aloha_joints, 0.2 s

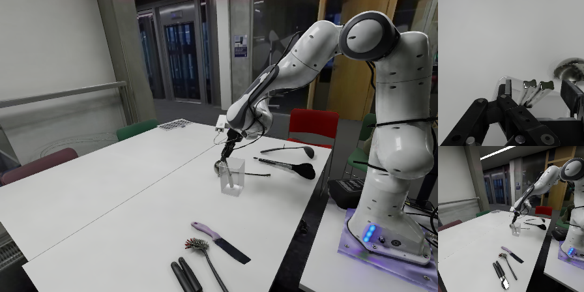R joints 9 11 -4 -134 44 171 114, 615 13 193, 45 12 -88, 46 -88 12, 61. Camera 90 750 657, 54 -73 -41, -81 -58 -5
[0.156, 0.190, -0.076, -2.336, 0.764, 2.984, 1.989, 0.69]

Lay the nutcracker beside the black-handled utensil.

[0.156, 0.190, -0.075, -2.336, 0.764, 2.984, 1.989, 0.23]
